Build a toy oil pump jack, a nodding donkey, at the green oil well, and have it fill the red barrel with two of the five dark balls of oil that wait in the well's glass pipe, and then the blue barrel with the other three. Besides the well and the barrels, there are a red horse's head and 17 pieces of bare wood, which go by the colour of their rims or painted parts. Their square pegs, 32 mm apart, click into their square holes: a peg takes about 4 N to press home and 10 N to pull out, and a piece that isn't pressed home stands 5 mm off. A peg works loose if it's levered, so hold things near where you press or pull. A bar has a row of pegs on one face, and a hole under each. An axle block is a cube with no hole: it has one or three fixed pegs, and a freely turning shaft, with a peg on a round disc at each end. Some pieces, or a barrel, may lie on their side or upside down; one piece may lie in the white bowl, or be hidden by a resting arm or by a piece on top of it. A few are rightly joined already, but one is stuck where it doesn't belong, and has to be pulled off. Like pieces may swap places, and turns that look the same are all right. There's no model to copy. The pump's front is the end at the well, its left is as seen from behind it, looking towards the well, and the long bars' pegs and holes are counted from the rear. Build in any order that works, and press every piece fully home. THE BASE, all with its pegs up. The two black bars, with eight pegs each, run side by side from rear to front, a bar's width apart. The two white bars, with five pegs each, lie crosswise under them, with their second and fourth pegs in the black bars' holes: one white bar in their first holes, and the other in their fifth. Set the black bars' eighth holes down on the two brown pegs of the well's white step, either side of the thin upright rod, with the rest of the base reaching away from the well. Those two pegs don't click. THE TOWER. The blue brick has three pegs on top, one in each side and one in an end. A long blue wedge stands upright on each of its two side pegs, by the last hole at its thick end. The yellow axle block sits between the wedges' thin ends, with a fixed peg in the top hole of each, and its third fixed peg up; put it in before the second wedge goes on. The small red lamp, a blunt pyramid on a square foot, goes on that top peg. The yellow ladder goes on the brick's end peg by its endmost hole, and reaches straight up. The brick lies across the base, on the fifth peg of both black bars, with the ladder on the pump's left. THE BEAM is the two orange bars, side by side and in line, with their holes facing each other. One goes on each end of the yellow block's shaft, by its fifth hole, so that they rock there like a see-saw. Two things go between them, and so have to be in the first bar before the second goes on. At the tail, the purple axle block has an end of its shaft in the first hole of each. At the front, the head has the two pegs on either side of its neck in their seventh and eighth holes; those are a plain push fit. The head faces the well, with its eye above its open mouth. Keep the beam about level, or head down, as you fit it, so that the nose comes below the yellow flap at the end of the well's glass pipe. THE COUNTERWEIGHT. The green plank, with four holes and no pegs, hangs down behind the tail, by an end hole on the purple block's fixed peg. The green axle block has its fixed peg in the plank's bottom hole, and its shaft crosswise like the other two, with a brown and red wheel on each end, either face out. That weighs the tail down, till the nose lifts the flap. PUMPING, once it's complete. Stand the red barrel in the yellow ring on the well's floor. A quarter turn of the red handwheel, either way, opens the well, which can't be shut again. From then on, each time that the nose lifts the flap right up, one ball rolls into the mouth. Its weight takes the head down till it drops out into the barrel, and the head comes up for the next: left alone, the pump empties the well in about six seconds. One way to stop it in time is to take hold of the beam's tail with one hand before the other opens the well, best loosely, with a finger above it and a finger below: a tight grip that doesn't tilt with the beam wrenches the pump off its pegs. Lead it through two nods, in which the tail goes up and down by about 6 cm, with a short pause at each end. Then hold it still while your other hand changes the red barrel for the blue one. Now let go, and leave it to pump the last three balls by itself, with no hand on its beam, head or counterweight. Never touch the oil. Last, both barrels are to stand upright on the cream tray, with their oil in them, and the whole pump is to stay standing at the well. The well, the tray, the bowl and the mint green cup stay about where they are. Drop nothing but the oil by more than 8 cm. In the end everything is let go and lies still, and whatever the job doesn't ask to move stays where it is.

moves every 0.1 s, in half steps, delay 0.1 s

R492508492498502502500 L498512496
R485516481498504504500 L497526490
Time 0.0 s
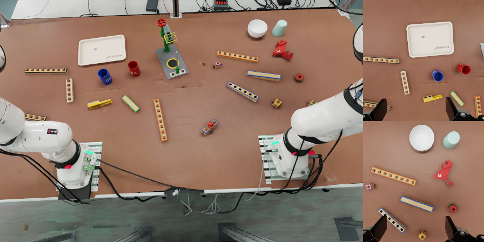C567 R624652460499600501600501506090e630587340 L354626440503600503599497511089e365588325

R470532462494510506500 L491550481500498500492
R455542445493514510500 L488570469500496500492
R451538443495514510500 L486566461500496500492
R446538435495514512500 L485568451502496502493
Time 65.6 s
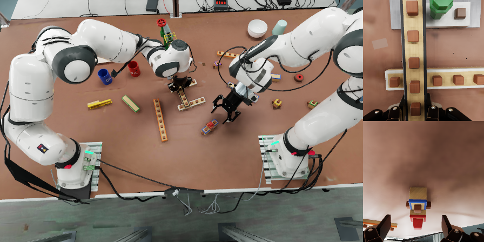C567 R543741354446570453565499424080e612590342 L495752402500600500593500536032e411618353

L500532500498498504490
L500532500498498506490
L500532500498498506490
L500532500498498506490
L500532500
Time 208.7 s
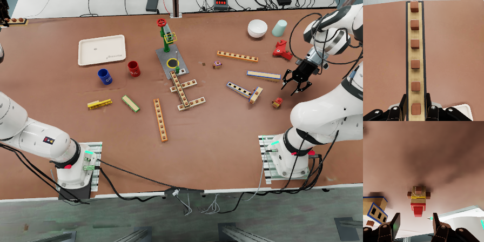C567 R637735391454571446576500435054e641594356 L300665439475597501499499600032e362589328

L496506506
L496506504
L496504502
hold
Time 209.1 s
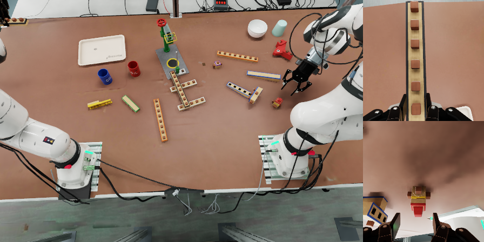C567 R637735391454571446576500435054e641594356 L299665440474597500499500600032e362590330

hold
L498498498
hold
hold
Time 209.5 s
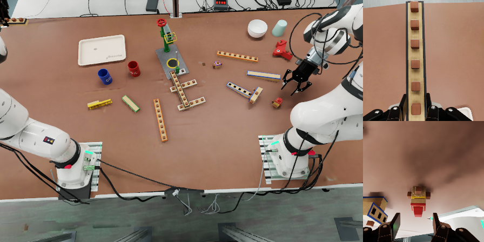C567 R637735391454571447576500435054e641594356 L298665440474596500499500600032e362590331

L504500498
L504500498
L504500498
L504500498
L535496518502506500490e506500500
L620490567502522502490e523504513
L755482625502544506490e554510533
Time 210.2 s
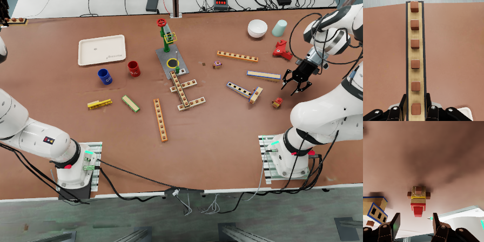C567 R637735391454571447576500435054e641594356 L300665441474596500500500600032e363590331

L730482612500540506490e550510531
L843484626499554510490e579520547
L736492582497538510490e562518542
L860496575499556512490e594528546
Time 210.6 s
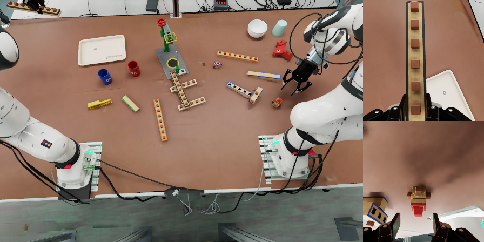C567 R637735391454571447576500435054e641594356 L342662457474596508525498597032e371591333

L758500547499540510490e572524536
L904500512499560510490e606534532
L791502499500542508490e581528525
L916504436500562506490e613538513
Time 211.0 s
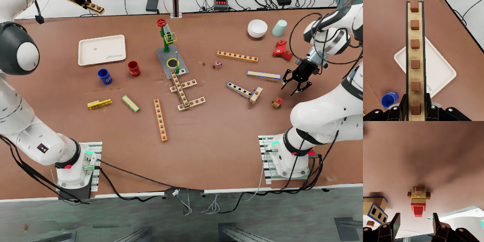C567 R637735391454571447576500435054e641594356 L395662462475596515551499586032e382594336

L790506447502544506490e586532511
L886512370500560504490e611540494
L764510401500542504490e580532499
L827514327500552502490e599540482
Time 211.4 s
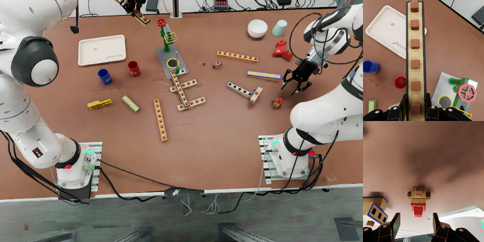C567 R637735391454571447576500435054e641594356 L451663448481596521574500567032e396597336

L717510378500536502490e573532488
L749512320498544500490e584538475
L663510379500528502490e559530485
L669510352498532500490e561532480
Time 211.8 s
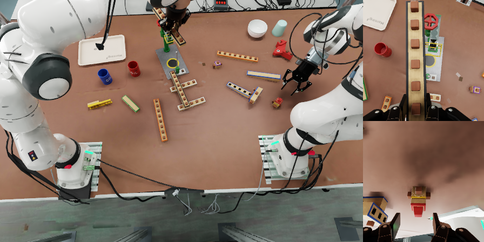C567 R637735391454571447576500435054e641594356 L492664421487596524588500548032e407601332

L631508379500524500490e551528483
L587506425500516500490e537522490
L544506471502506502490
L514504505
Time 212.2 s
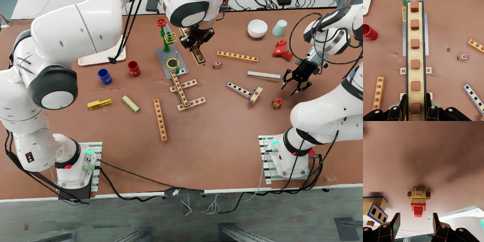C567 R637735391454571447576500435054e641594356 L511665401491597523594500535032e413603328

L501504518
L501504516
L503504512
L506506506
